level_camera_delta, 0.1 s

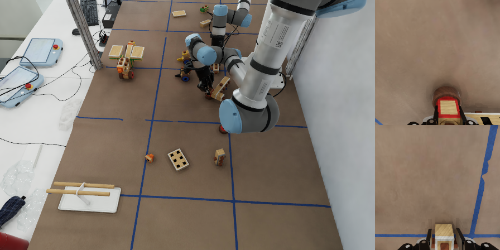R 174 981 1150, -2 93 -38, 100 0 -5, 45. L 121 964 905, 32 93 -19, 54 -2 84, 32. Camera 1007, 0 82 58, 100 0 0

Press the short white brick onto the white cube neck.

R501507495500500500501 L500500500500500500468
